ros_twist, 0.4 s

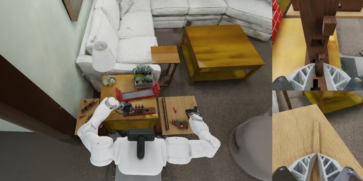R 448 -551 11, 66 -26 -71, -37 -93 0, 11. L 426 43 78, 5 -71 -71, -100 -8 1, 13. Camera -98 8 1389, 50 1 -87, 0 -100 -1

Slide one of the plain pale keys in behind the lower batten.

right_twist: {linear: {x: 0.001, y: -0.001, z: 0.082}, angular: {x: 0.00, y: 0.00, z: 0.01}}
right_gripper: {position: 0.000}
left_twist: {linear: {x: 0.000, y: 0.000, z: 0.000}, angular: {x: 0.00, y: 0.00, z: 0.00}}
left_gripper: {position: 0.000}
